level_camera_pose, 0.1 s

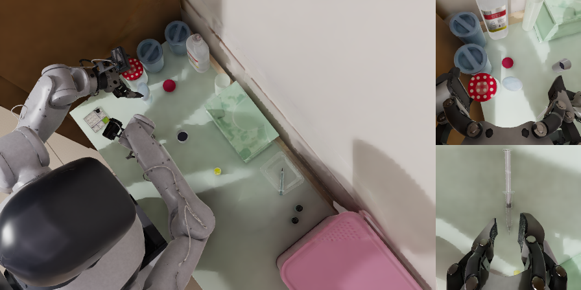R -257 1422 233, -11 99 5, 45 0 89, 32. L -255 1249 416, 75 59 30, 37 1 -93, 121. Camera 1471, 0 99 16, 100 0 0
R436856308489599505545500589032 L436812354575559530537501407121

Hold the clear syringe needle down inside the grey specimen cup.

R436855309490599506545499589032
